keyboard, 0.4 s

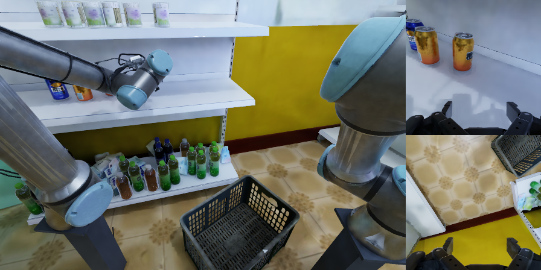R 623 157 670, 4 87 49, -99 -1 10, 88. L -290 308 783, -53 56 64, 72 -10 69, 88. Camera 1086, 0 57 82, 100 0 0

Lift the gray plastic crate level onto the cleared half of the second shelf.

L> d27 f24 s86 k4 l4
